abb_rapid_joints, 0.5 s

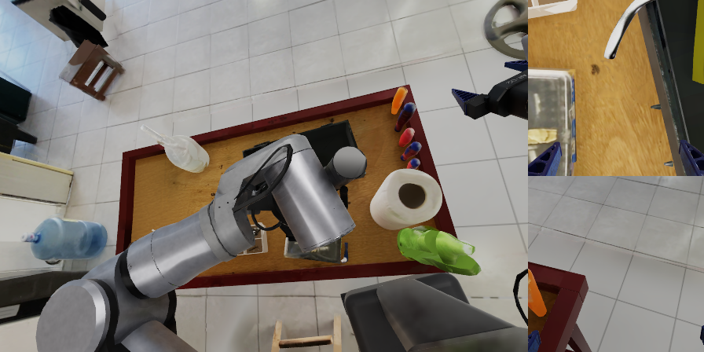R joints -11 -8 -7 -138 -14 87 -92, 444 -229 164, 82 10 -57, 13 -99 1, 103. L joints -78 69 -65 -129 79 95 -62, 319 209 148, 16 22 -96, 95 -32 8, 76. Camera 208 138 703, 33 20 -92, -25 -92 -29
T_ROB_R: MoveAbsJ [-11.4,-8.0,-7.2,-138.5,-13.6,86.8,-92.0], vmax, fine, tool0;
T_ROB_R: g_MoveTo 103.4;
T_ROB_L: MoveAbsJ [-78.3,69.1,-65.0,-128.7,78.8,95.1,-61.9], vmax, fine, tool0;
T_ROB_L: g_MoveTo 76.4;

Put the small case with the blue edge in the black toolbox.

T_ROB_L: MoveAbsJ [-80.4,68.0,-69.8,-138.4,80.3,94.4,-70.8], vmax, fine, tool0;
T_ROB_L: g_MoveTo 83.1;
